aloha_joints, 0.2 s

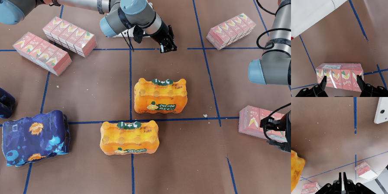R joints 18 -39 80 -50 109 -165, 311 188 137, -2 61 -79, -95 23 21, 9. L joints -65 -128 -69 -85 -116 -6, 716 521 154, -1 30 -96, -39 -88 -27, 88. Camera 852 -4 791, -42 7 -90, 6 100 5
[-1.137, -2.240, -1.198, -1.491, -2.032, -0.103, 1.00, 0.316, -0.681, 1.402, -0.879, 1.905, -2.882, 0.10]

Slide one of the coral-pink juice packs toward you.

[-1.183, -2.265, -1.062, -1.554, -2.028, -0.143, 1.00, 0.301, -0.570, 1.237, -0.832, 1.984, -2.924, 0.00]
